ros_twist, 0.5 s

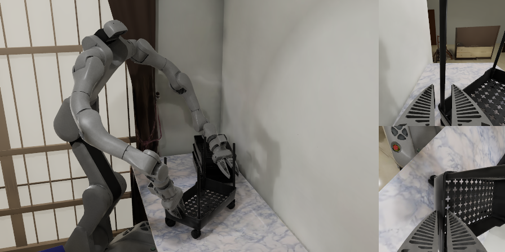R 437 -233 102, 13 49 -86, 22 83 51, 18. L 599 70 181, 60 -72 -35, -77 -63 -4, 39. Camera 972 -1612 1061, -32 88 -34, 94 34 0

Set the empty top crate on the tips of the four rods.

right_twist: {linear: {x: -0.002, y: -0.005, z: 0.010}, angular: {x: 0.00, y: 0.00, z: 0.01}}
right_gripper: {position: 0.036}
left_twist: {linear: {x: -0.031, y: 0.036, z: 0.020}, angular: {x: 0.00, y: 0.01, z: -0.01}}
left_gripper: {position: 0.040}
